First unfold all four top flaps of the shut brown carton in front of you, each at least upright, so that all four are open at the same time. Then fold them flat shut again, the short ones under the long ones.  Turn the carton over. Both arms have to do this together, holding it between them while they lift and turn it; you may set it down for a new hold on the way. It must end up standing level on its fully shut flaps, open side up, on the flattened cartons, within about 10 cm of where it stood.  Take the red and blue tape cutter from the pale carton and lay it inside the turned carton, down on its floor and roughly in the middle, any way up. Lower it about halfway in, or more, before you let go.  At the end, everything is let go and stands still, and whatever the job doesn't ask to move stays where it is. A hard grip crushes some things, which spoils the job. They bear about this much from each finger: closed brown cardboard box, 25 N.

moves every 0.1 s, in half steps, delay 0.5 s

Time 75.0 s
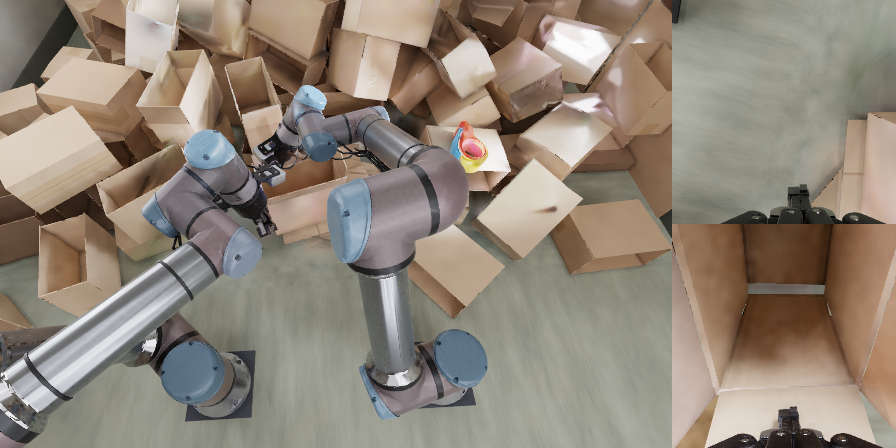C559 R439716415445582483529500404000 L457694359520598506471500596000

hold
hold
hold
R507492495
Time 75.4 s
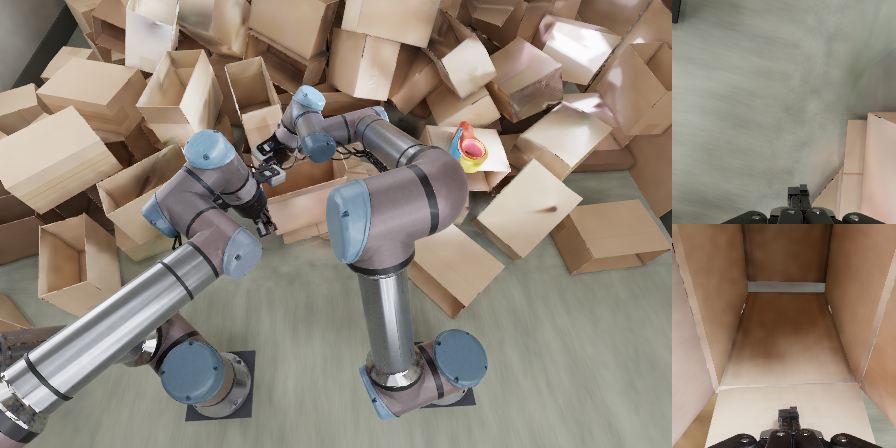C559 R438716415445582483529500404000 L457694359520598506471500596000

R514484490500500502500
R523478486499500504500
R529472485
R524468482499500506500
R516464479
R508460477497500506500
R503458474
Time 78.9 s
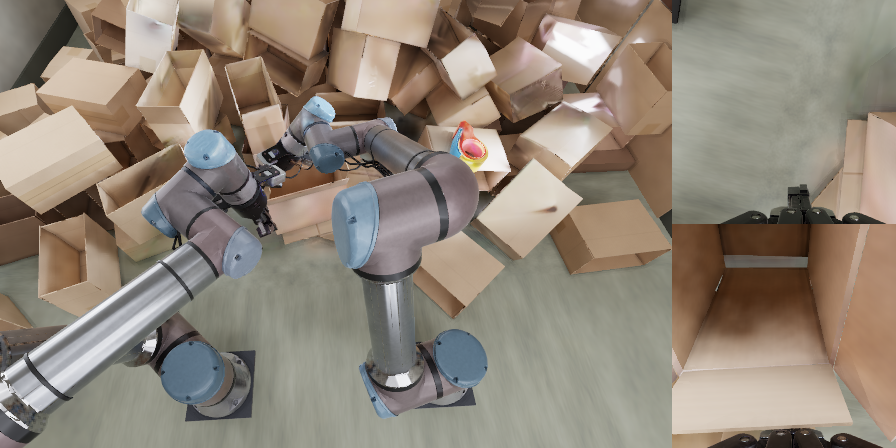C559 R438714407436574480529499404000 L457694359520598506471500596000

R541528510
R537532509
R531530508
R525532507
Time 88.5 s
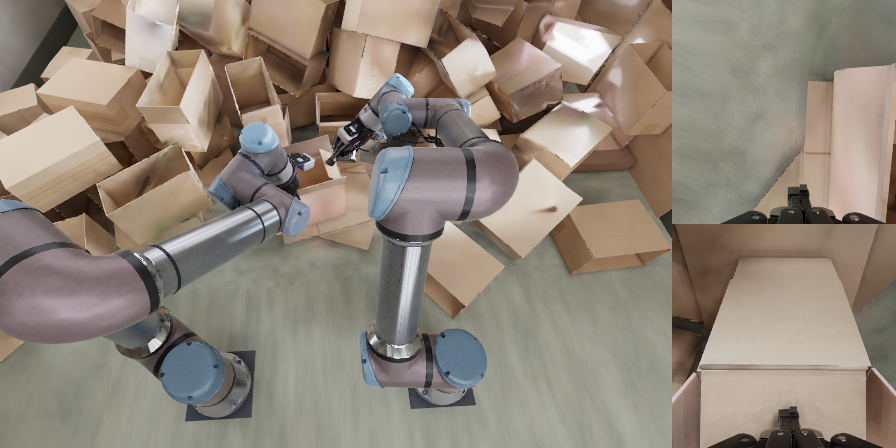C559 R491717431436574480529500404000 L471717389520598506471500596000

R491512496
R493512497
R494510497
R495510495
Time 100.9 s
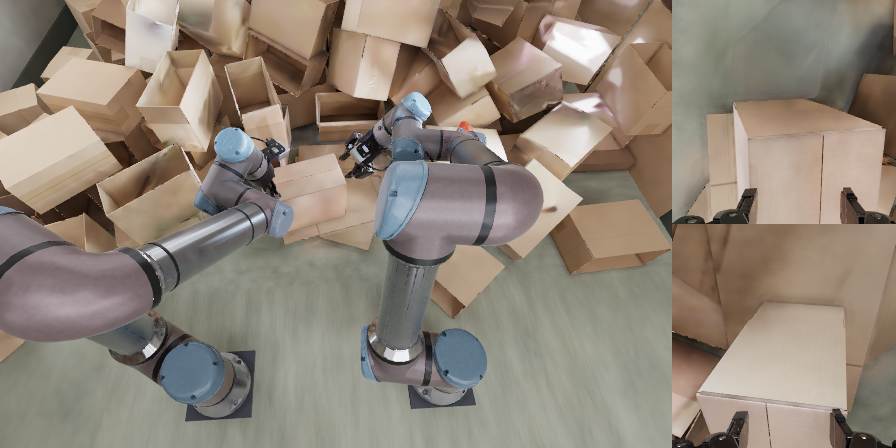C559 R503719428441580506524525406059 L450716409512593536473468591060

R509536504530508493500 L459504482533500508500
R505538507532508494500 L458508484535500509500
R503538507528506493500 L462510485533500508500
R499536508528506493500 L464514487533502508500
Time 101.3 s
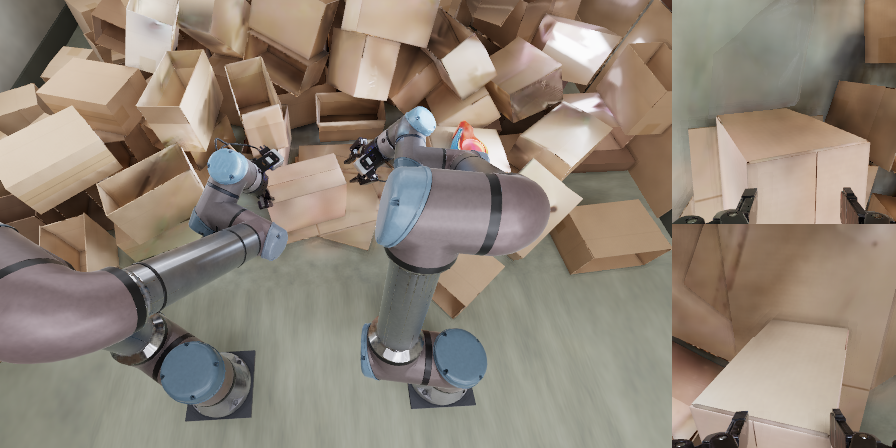C559 R506722427444581516523534409059 L446715406510588547475457587060

R494534509530506493500 L465522491533502510500
R492534511530506493500 L467528494533502510500
R490532508528506493500 L470528496531500508500
R488530510530506493500 L474530499533500508500
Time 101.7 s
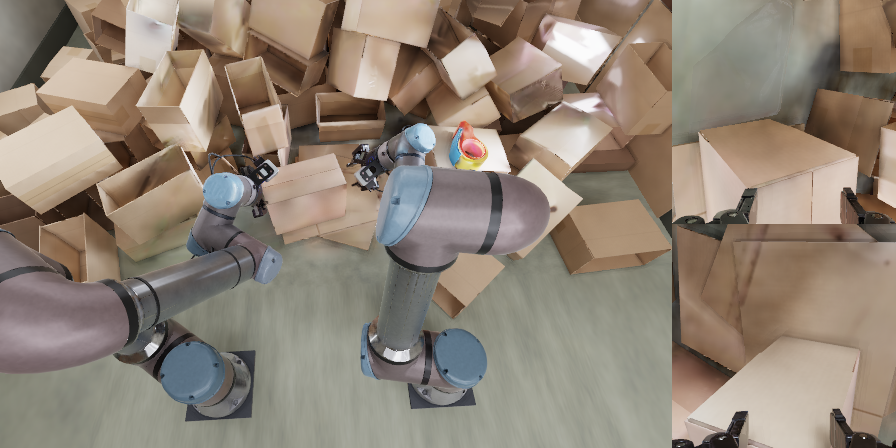C559 R508727427447580529521546414059 L441716404506580560477443579060

R486528510530506493500 L479532502533500508500
R486528510530506493500 L481536505535500509500
R486524510528506493500 L485534505531500508500
R489518506521504496500 L488536510533500508500
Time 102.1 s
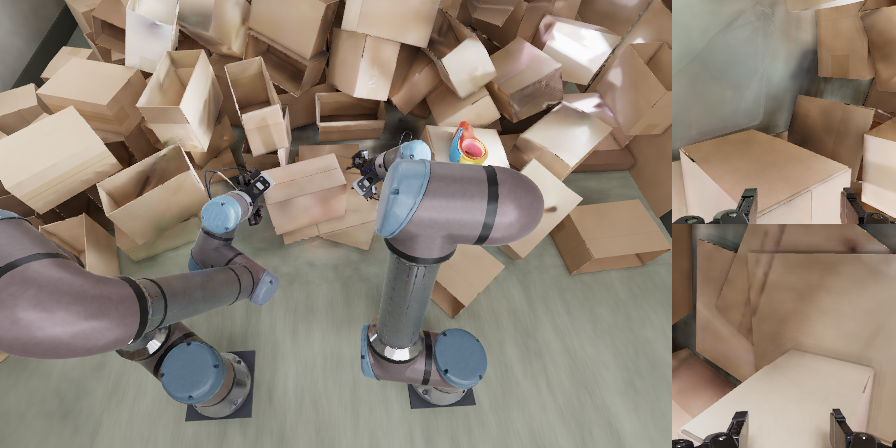C559 R508731428450577539521554419059 L438718403504573569480433572060

R491510504515504497500 L492536513533500510500
R494504501509502498500 L493536513533500510500
R496502501 L495532513531500510500
L498530512531500508500
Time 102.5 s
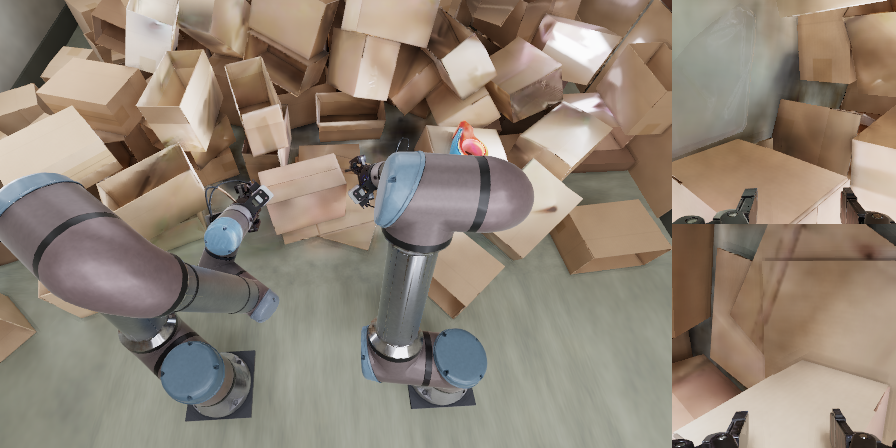C559 R507735429453573549521563425059 L435722403502563578482424562060

L499528514529502508500
L501526514529502508500
L502524513527500507500
L502522513525500507500
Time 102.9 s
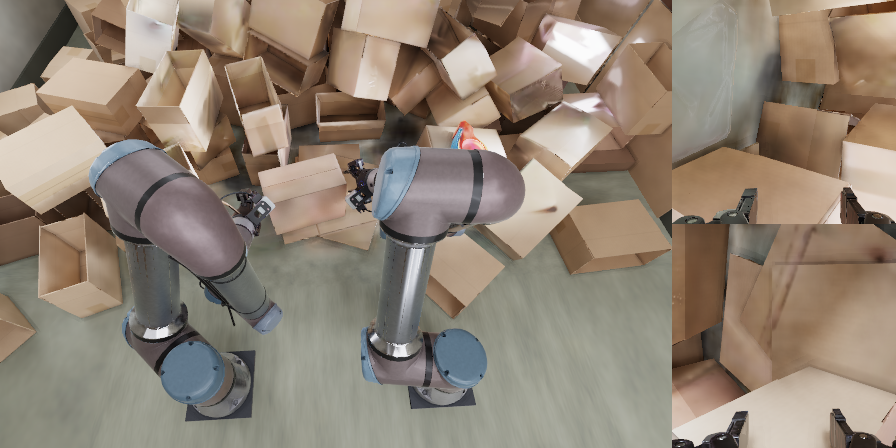C559 R506737430456570556521569431059 L434727405500550587486414550060

L500516508519500506500
L502514509517500505500
L502512509518500503500
L504510509518500503500
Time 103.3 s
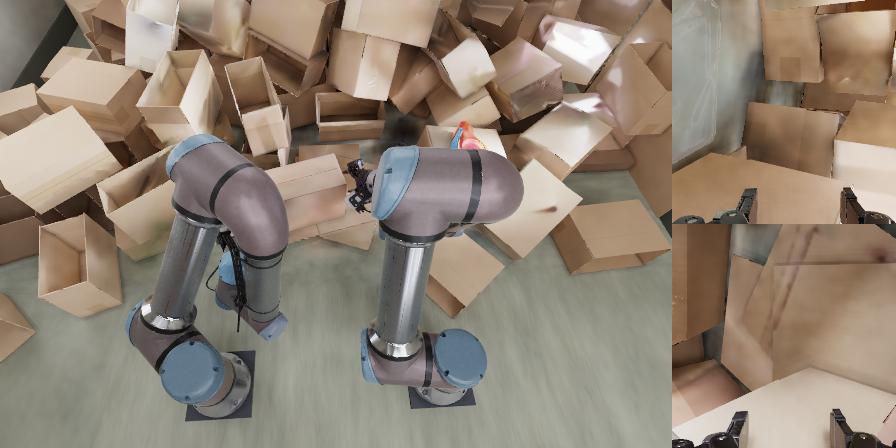C559 R506737430456570557521570431059 L434731406499540591489409540060

L504510511518500503500
L504510509517500505500
L504508509515500505500
L504508509513500505500
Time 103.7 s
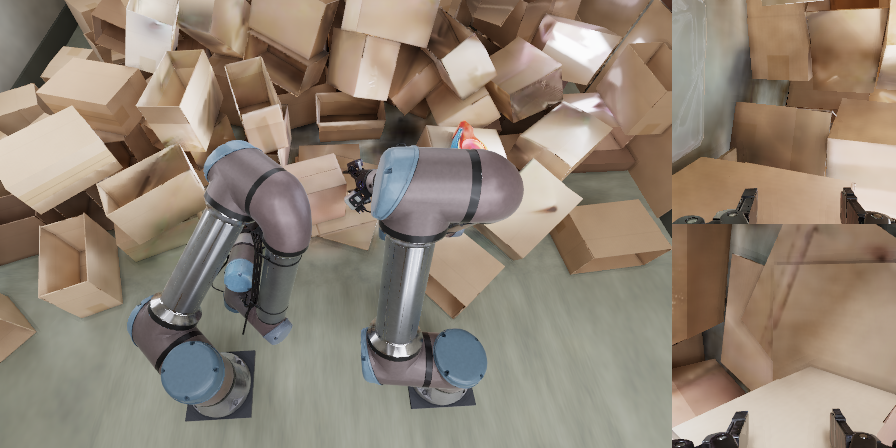C559 R506737430456570557521570431059 L434733407498531595491405531060

L502506509514500503500
L503506507512500502500
R500498500 L503504505508500501500
R496498499 L505502505
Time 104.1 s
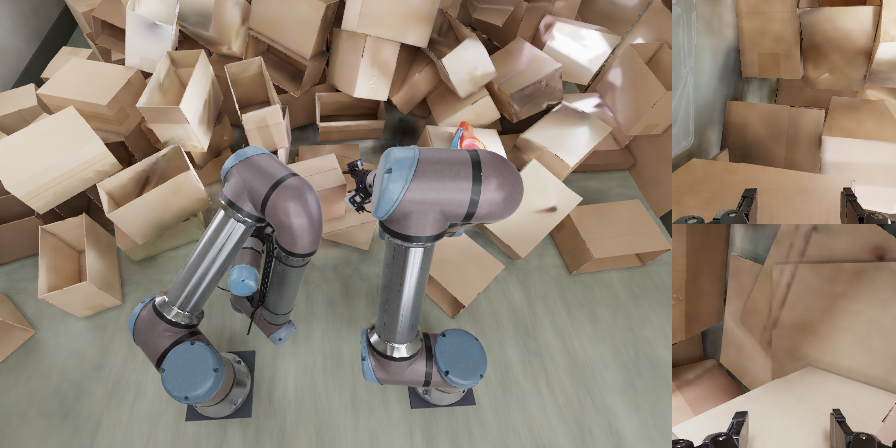C559 R506737430456570557521569431059 L435734408498525597493403524060

R494500497 L506500503
R493500497 L507500503
R491500496 L507500503
R491500496 L507500503
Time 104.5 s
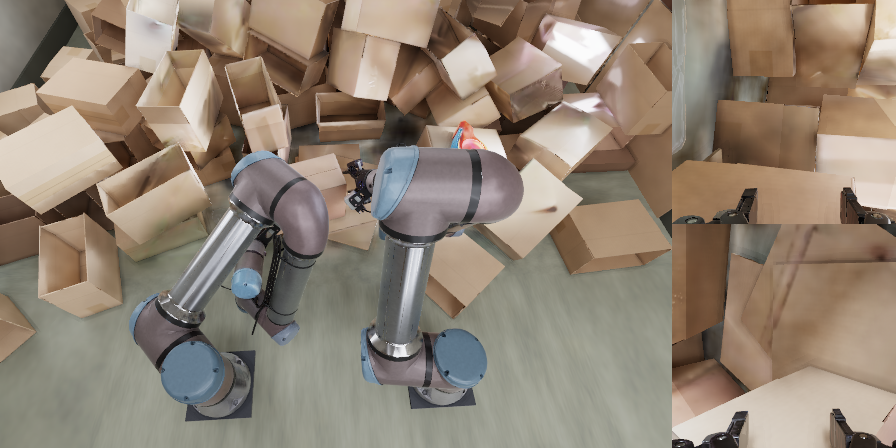C559 R506737430456570557521569431059 L435736409498519598495402518060

R491502496 L507500503
R493502497 L506500503
R493502497 L506498503
R493502497 L505498505
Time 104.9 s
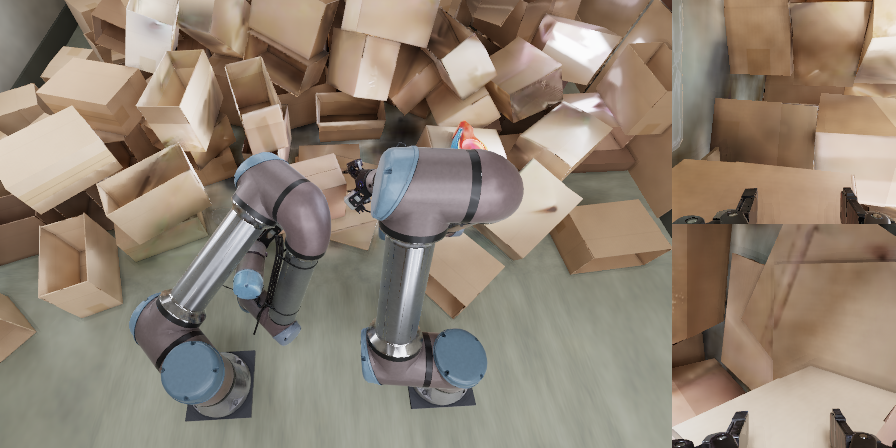C559 R505737430456570557521570431059 L436736410498517599495402517060

R493502497 L507498505
R493502497 L505496505
R494502497 L504496503
R496502497 L502496502
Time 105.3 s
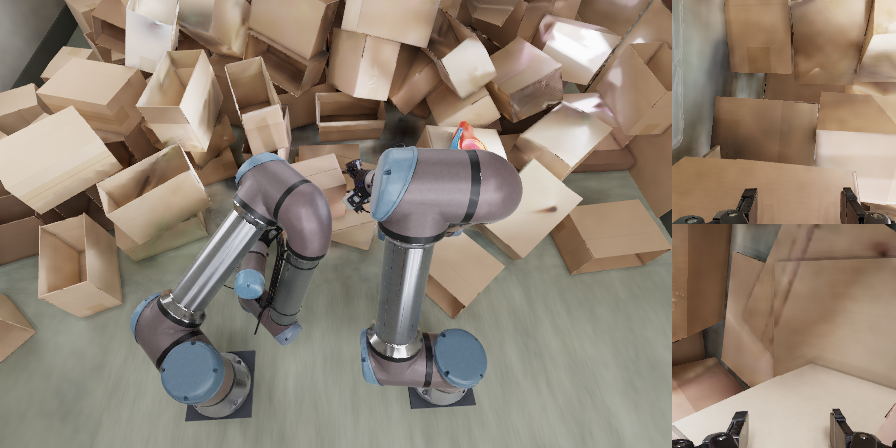C559 R505737430456569557521570431059 L437736410498517598495402517060

R496502497
R498502498
hold
hold
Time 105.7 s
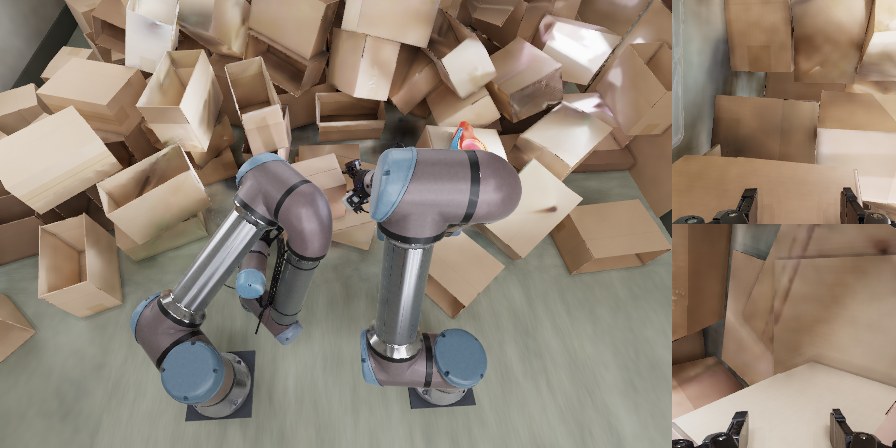C559 R504737430456569557521570431059 L438736410498517598495402517060

hold
hold
R498502500 L502500500
R496502499
R496502499
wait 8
L504500501
R496492499 L504492501
R496484499 L504484501
R500472498492502499500 L506472503492502499500
R503462496484502497500 L509464506485504495500
R509458496469506492500 L512462512469508490500
R516458493455508490500 L517462517456510488500
R520460492445510488500 L521466520446514486500
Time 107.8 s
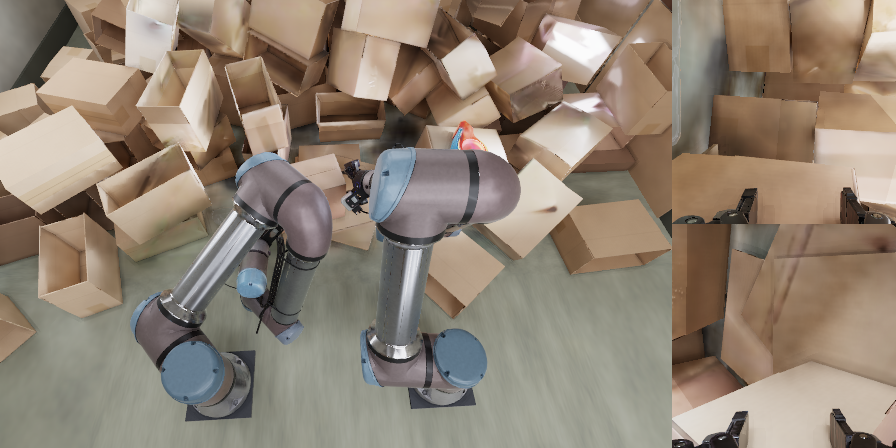C559 R503737429456570557521569431060 L438735411497517599495402517060

R521464488439512487500 L520472522440514483500
R523470486436512486500 L522478522436516484500
R523474486436514486500 L523484521434516484500
R525480486433514487500 L526490523434516484500
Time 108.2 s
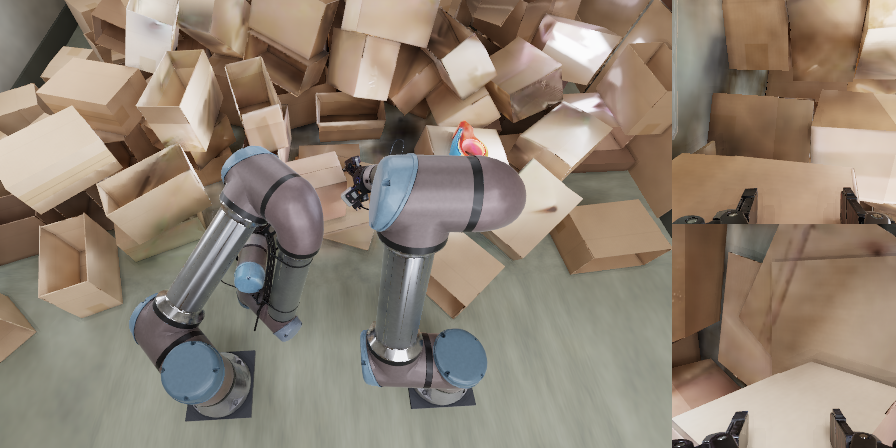C559 R504734429459574553521565427060 L438732412499523597494403523060

R525486488433514487500 L527494521432514485500
R527492489433514489500 L528500522432514485500
R527502489433514489500 L530506522431514487500
R527508489434514492500 L531512520433514487500
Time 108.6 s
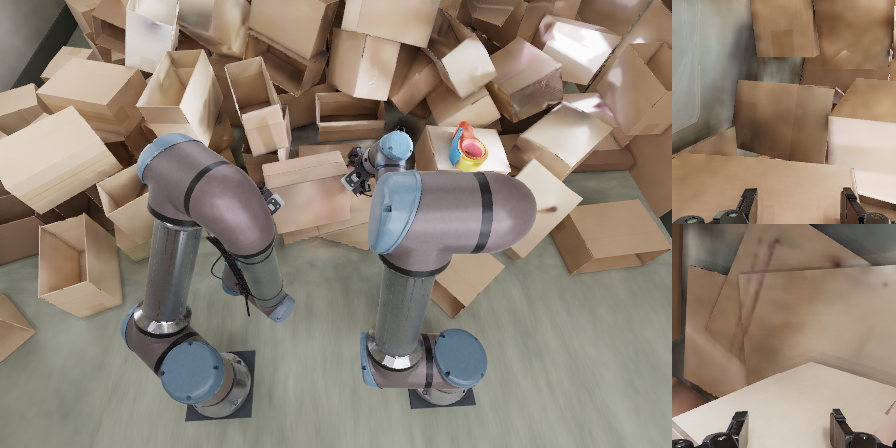C559 R507730429465585538520547414060 L440728414505542591491410542060

R529514489436514492500 L533518520435514490500
R522514492450510495500 L528514515449512492500
R522518492452510497500 L528518515452512493500
R522522492454510497500 L528522515452512493500
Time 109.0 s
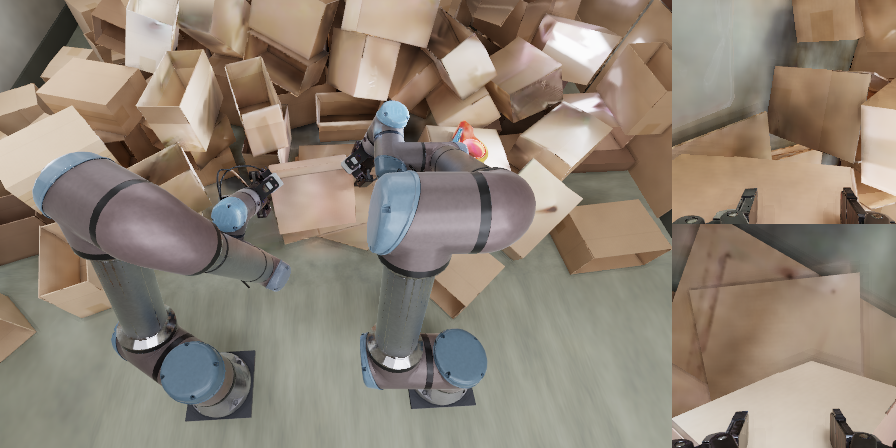C559 R511729428471595515516520403060 L443728418513565575489426566060

R520522493458510498500 L526522513458510494500
R520526492456510498500 L526530513456510494500
R520530492456510498500 L528534511456510496500
R520532492456510498500 L528536511456510496500
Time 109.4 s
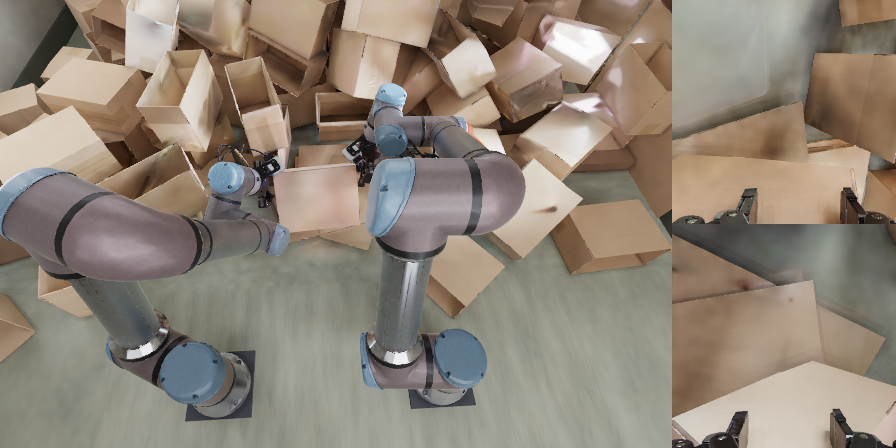C559 R515731426476596488510491401060 L447730421520583552491449586060

R522534492457510500500 L528538511456510496500
R520536492457510500500 L528540511458510496500
R520536492459510500500 L529540509458510498500
R516532493465508500500 L525536509464508497500
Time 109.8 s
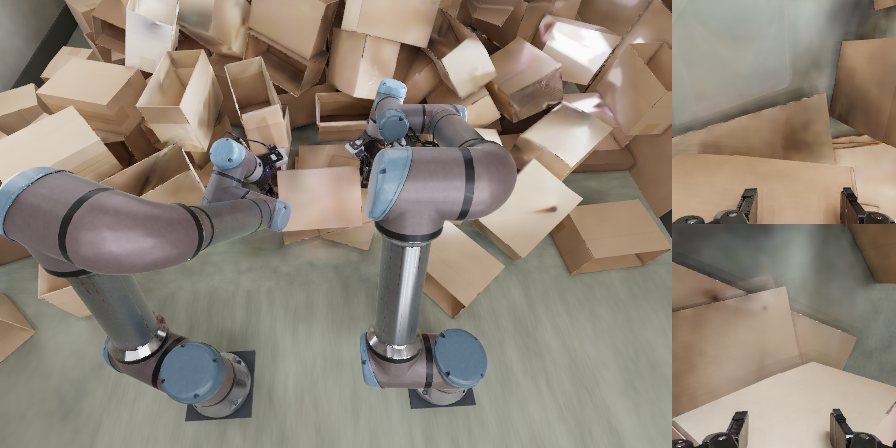C559 R517733425476593472506472404060 L449733422523591535494466594060

R516530493469506500500 L523534506468506498500
R514528492471506501500 L521532506472506499500
R513526494473506501500 L522530504474506499500
R511524494475506501500 L520528504476506499500
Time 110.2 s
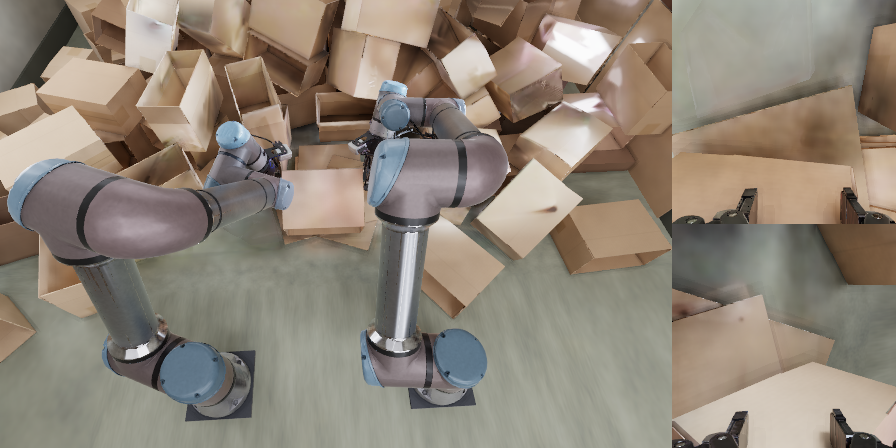C559 R520738424476587456502455410060 L452737424525595517497483599060

R511524494477506502500 L518526503478506500500
R509522496479506502500 L518526503480504498500
R507516497486504501500 L514520503484504499500
R505516497487504502500 L512520502486502499500
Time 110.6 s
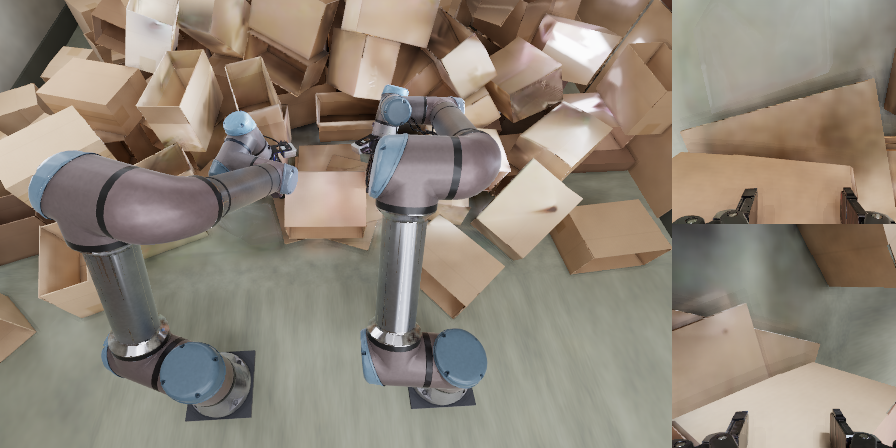C559 R523742423474580446500444417060 L454741425526597503500497600060

R502514498490504500500 L510518502488502500500
R502514498492504500500 L510518500490502498500
R502514498492502500500 L510518500490502498500
R502512498492502500500 L510516500492502499500
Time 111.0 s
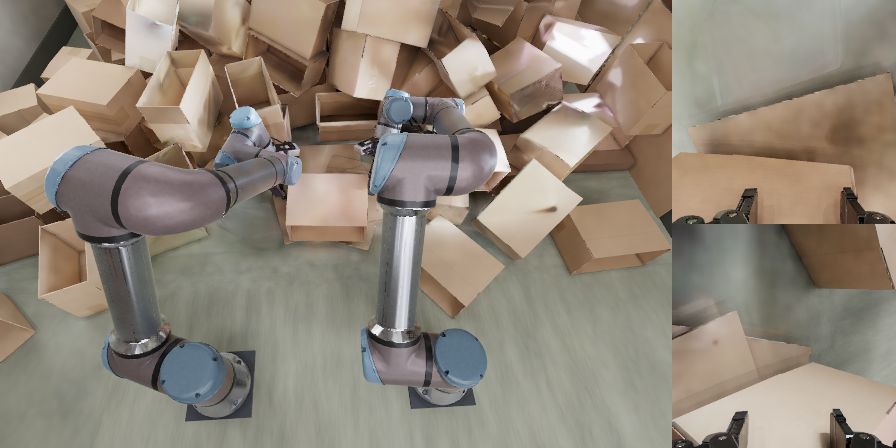C559 R524744422473574439498436423060 L456744425525597493502506600060

R500512498494502501500 L508516500492502499500
R500510500494502501500 L508514501494502499500
R500510500494502501500 L508514501494502499500
R500510500494502501500 L508512501494502499500
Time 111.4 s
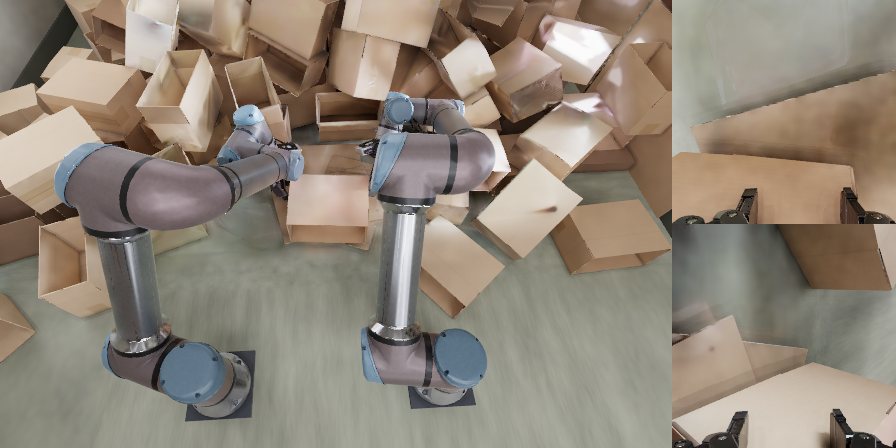C559 R525746422472572436497433426060 L457746426525596489503511599060

R500508500 L508512500
R500508500 L508512500
R500506500 L508510500496500499500
R500506500 L506510499
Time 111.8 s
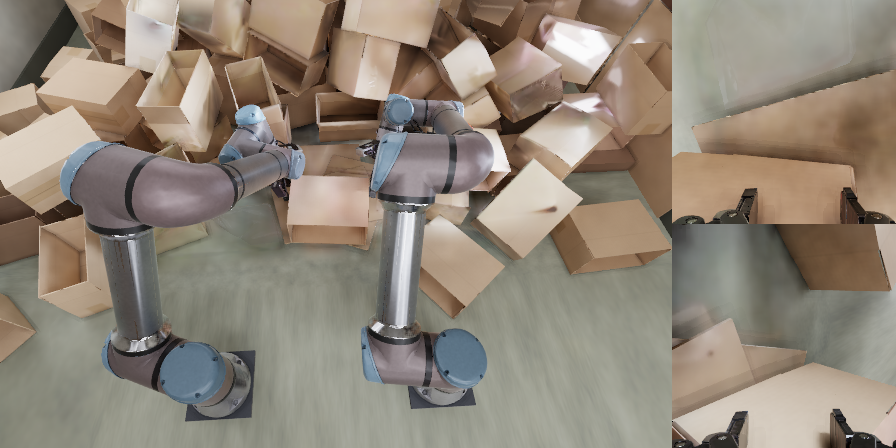C559 R525748421472569434497430428060 L457748426525596485504514599060

R500506502 L506510499
R500508502 L506510499
R498508502 L506510499
R498508502 L506510499
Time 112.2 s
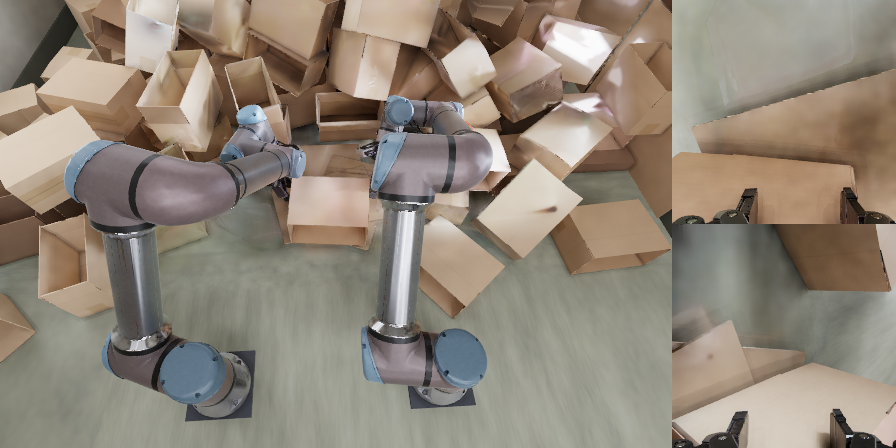C559 R526749421472568432497429430060 L457749426525595483504516599060

R498508502 L506510499
R498508500 L506510499
R498506500 L506508499
R498504500 L506508499
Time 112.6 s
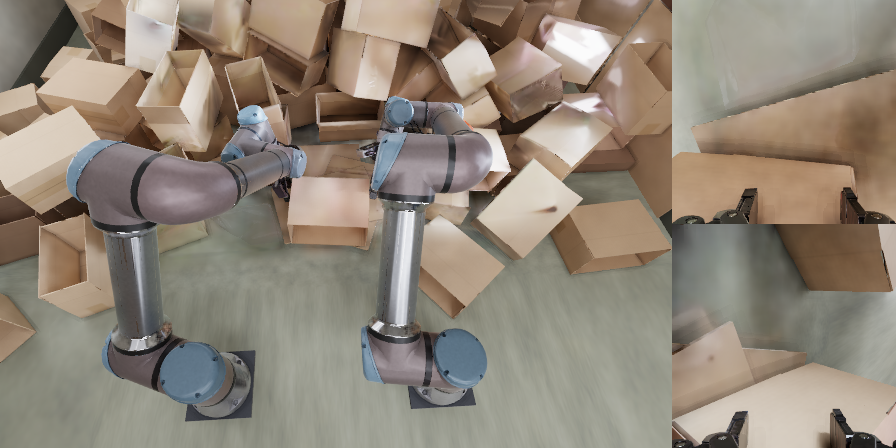C559 R526750421472568432497428430060 L458750426525595483504517598060

L504506499
L504506499
L504504499
L504504499
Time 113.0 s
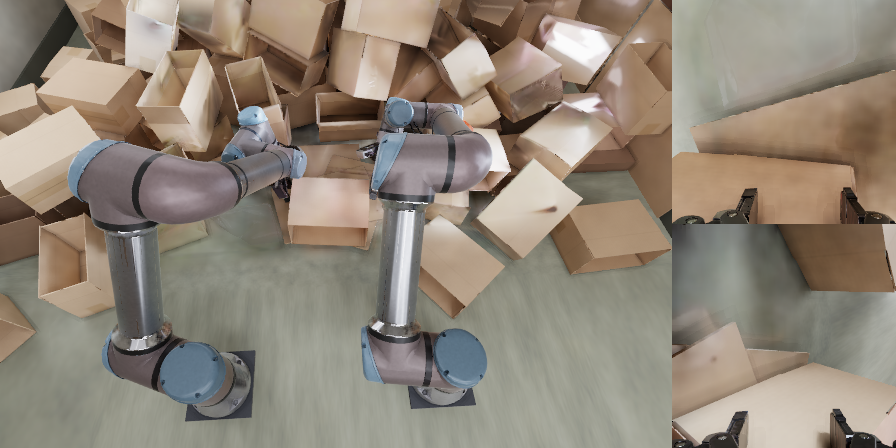C559 R526750421472568432497429430060 L458751426525595482504517598060

L504504499
L504504499
R506502501 L496504499
R516502499 L488504500
R523476474 L476480475
R530450449 L466454451
R527450444514500501500 L470454443514500499500
R520458447531500500500 L476460445531500498500
R513474454545500498500 L485476450545500498500
R507486461555500498500 L490488455555500498500
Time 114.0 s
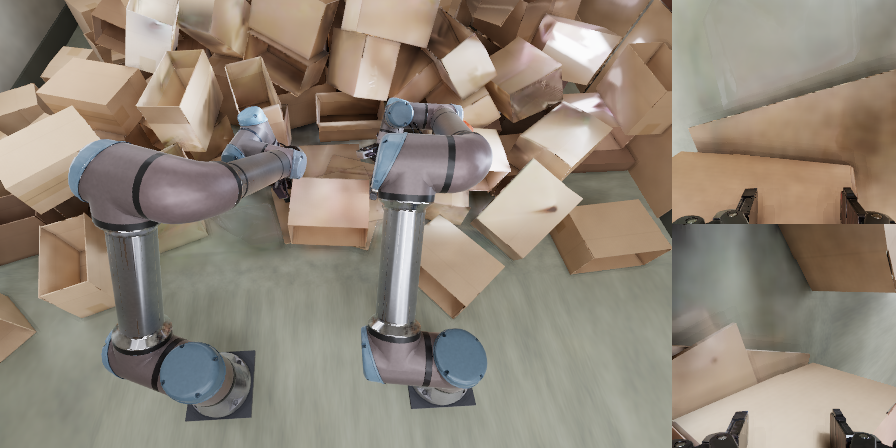C559 R526751421471568432496428430060 L457751426525595482504517598060

R505494464562500497500 L494494458560500497500
R503496464564500498500 L494496458564500498500
R503498464565500498500 L496498458564500496500
R501498464565500498500 L496498458566500496500
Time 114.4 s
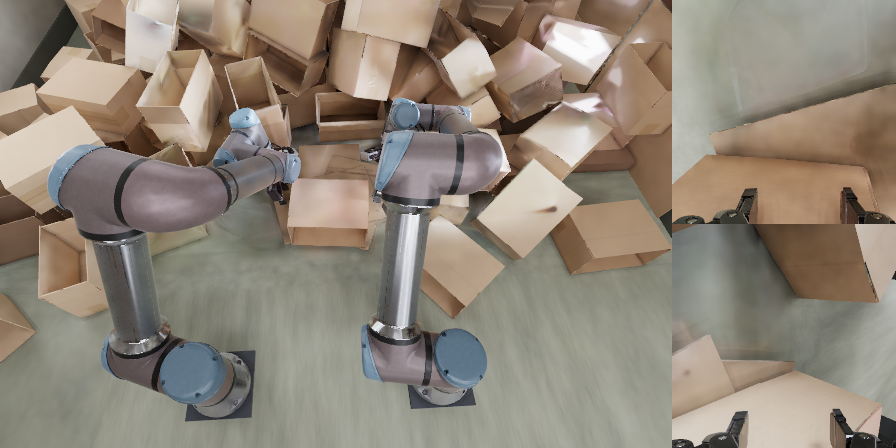C559 R529747416471569434497430429060 L454747421525596485505514599060

R500500465565500498500 L496500458566500496500
R500500465566502496500 L496500458566500496500
R500502465566502496500 L496502458564500496500
R500502465566500496500 L496502458564500496500
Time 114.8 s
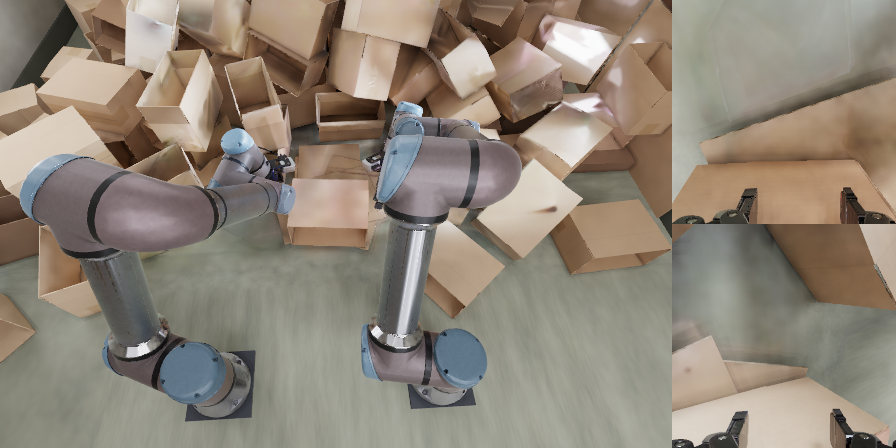C559 R529746410472584454496451413060 L453745415526596510505488599060

R500504467566500496500 L498508459564500498500
R500504469566500496500 L497508461564500498500
R499506471566500496500 L499510463564500498500
R497508471565500498500 L498512465564500496500
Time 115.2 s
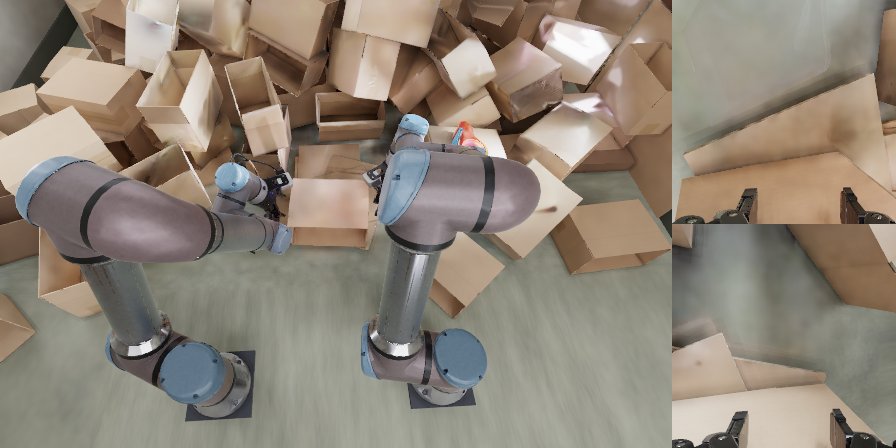C559 R529746406473594478495476403060 L453746411528589536505461592060

R497510475565500498500 L500514469564500496500
R496510477565500498500 L499516471564500496500
R497508483551500497500 L498512477549500497500
R497508485549500497500 L497514481547498499500
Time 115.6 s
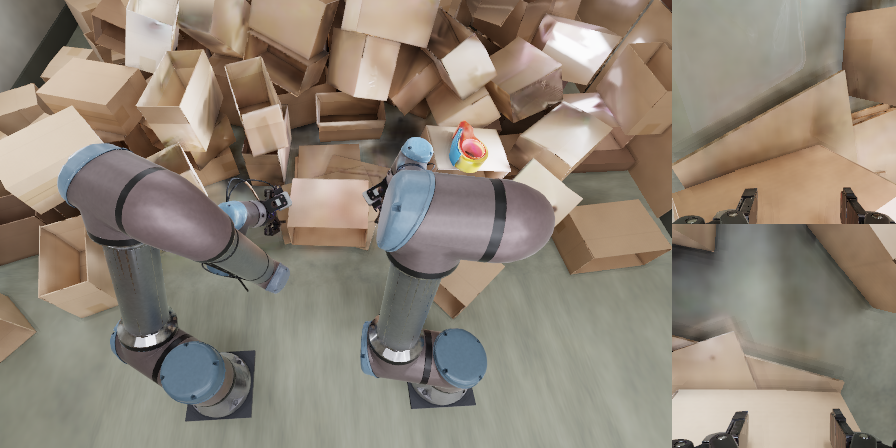C559 R529747402475597504495503400060 L453746407529576558504438578060

R498510487545500496500 L499516484545498498500
R498510489541500498500 L498516487539498499500
R498510491541500498500 L500516492541500498500
R497510493541500498500 L500516492539500497500
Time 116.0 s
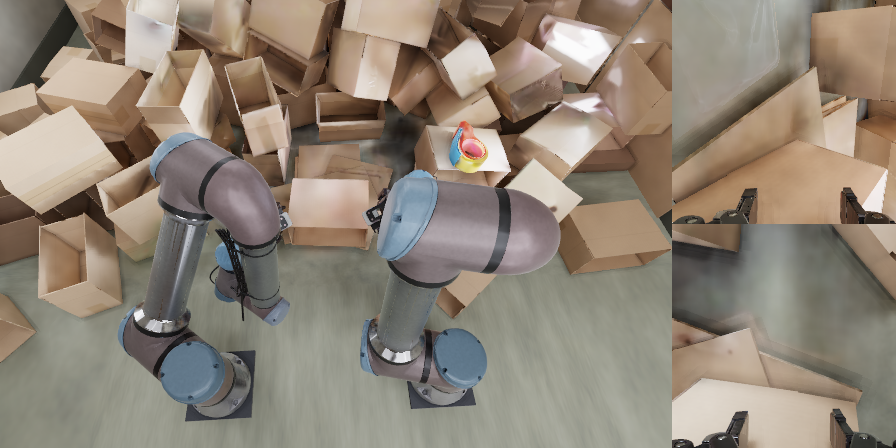C559 R529749399475592530495530405060 L454748404530557576503419559060

R499510496541500498500 L501516494539500497500
R498508498531500498500 L501514496531500500500
R498508498531500498500 L499510496520500500500
R498508500529500499500 L498508498512500500500
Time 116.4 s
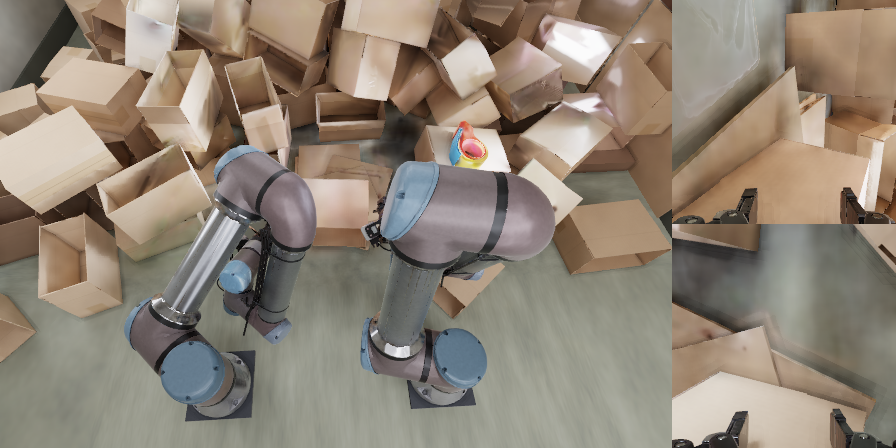C559 R528750398476586546496546411060 L454749402530543585502411545060

R498508500531500500500 L498506498506500501500
R500508500531500500500 L498504498
R500506500523500498500
R498504500516500499500 L500502498
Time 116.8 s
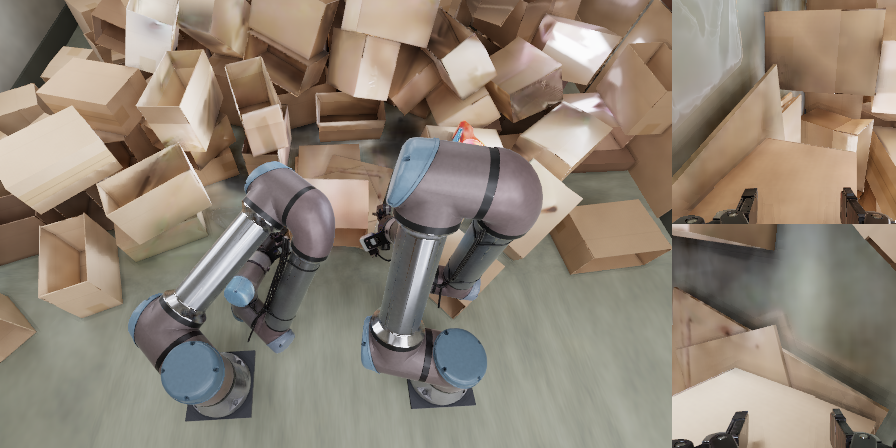C559 R528752397477576560496561421060 L454751401531527591501404528060

R496502499508500500500 L504502499
R496502501 L506500499
R494500501 L508500500
R492500500 L508500500
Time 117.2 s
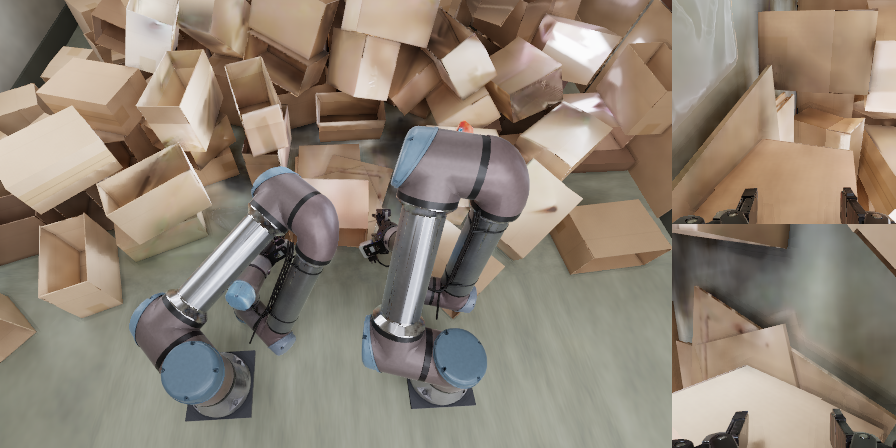C559 R527753397477568569496570429060 L454752401531524592501403524060

R493500503 L508500501
R493500503 L508500501
R493500503 L508500501
R493500503 L508500501
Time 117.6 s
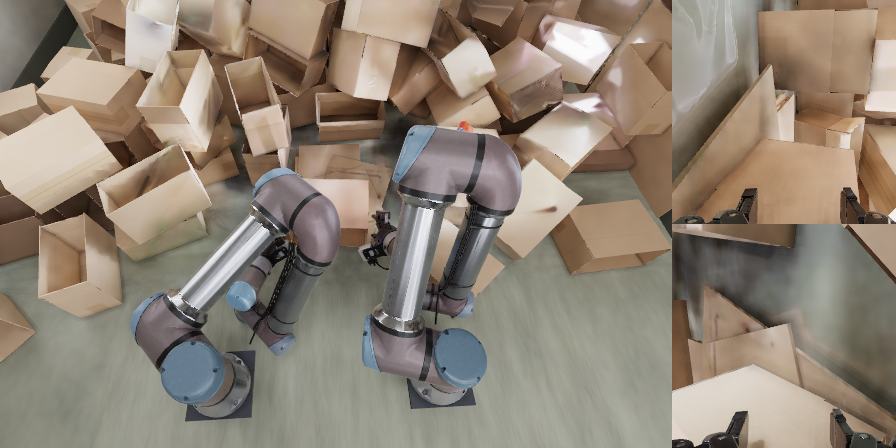C559 R527753397477565572497574433060 L455752401531523592502403524060

R493500503 L508498500
R493500503 L508498500
R493500503 L510498500
R495500503 L508498501
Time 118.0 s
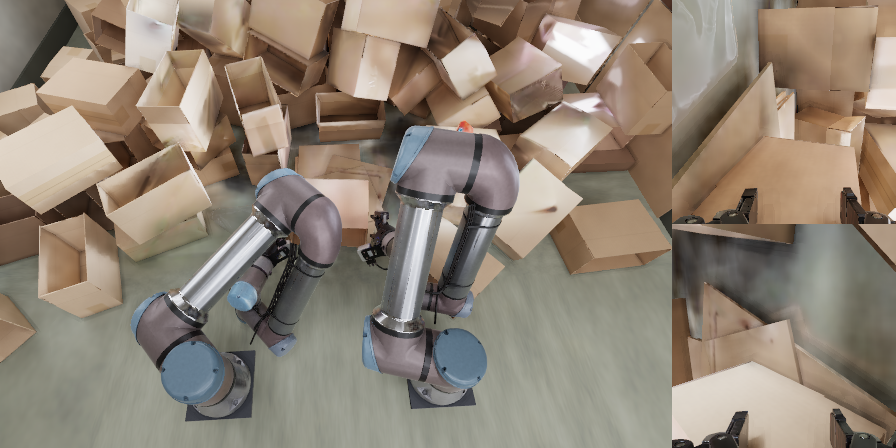C559 R526753397477565572497574433060 L455752401531524592502403524060

R498498502 L506498501
L504498501
L504498501
L504498501
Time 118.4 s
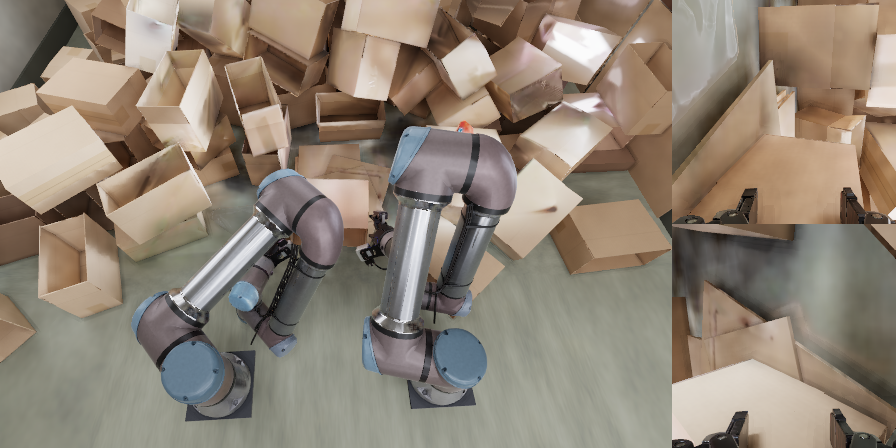C559 R525753397477565573497574433060 L456752401531524592502403524060

L504498501
L504498501
L502498500
L502498500
